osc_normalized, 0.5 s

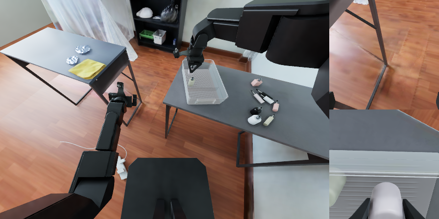R 695 -121 56, 1 0 -100, 100 2 1, 30. L 610 259 -72, 85 7 -52, 1 -99 -13, 99. Base. Camera 218 25 439, 50 0 -87, 0 -100 1

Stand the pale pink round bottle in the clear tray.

[0.014, 0.001, -0.087, 0.004, -0.006, 0.002, 0.59, 0.000, 0.000, 0.000, 0.000, 0.000, 0.000, -0.98, 0.000, 0.000, 0.000]
